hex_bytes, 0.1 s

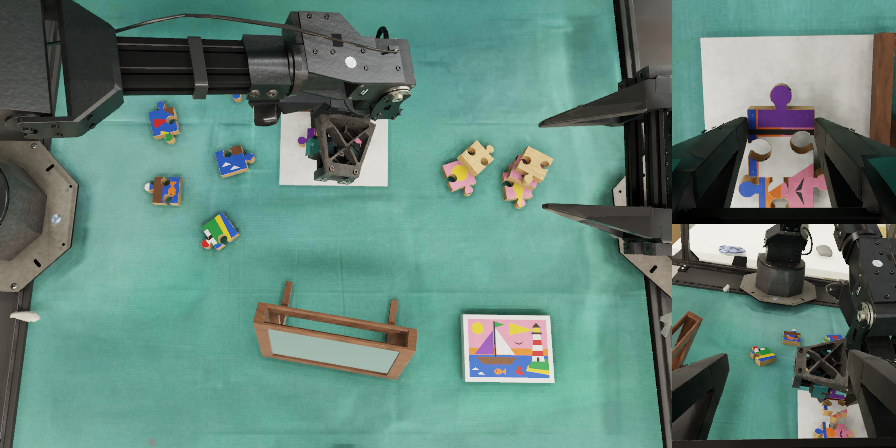R 186 396 128, -100 5 -1, -2 -16 99, 65. L -29 618 235, -39 92 1, 2 -1 100, 35. Camera 664, 0 98 19, 100 0 0

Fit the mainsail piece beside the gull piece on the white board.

8008008008008008000007F480081B800800800A2F
